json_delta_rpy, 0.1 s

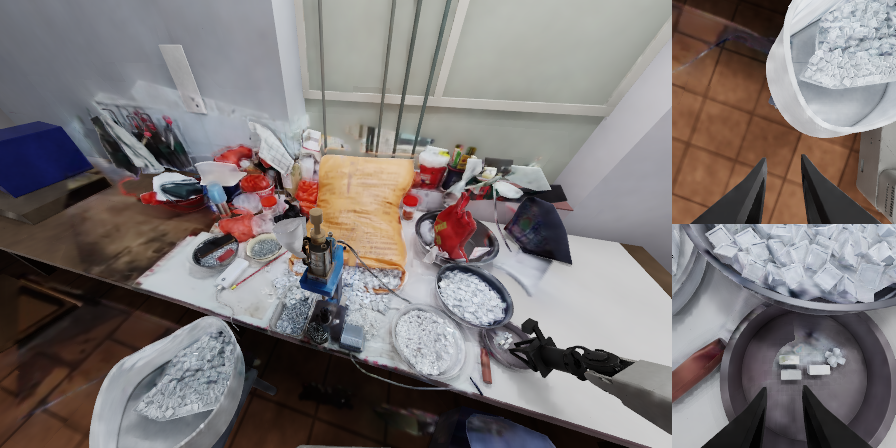R 410 -521 55, 47 28 -84, 50 -87 -1, 29. L 97 737 201, 42 5 -91, 11 -99 0, 29. Base. Camera 159 58 833, 74 2 -67, 2 -100 -1

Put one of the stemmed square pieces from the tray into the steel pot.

{"right": {"position": {"x": 3.8, "y": -4.8, "z": 9.8}, "rotation": {"roll": -0.2, "pitch": -0.8, "yaw": -0.7}}, "left": {"grip": 0.34}}
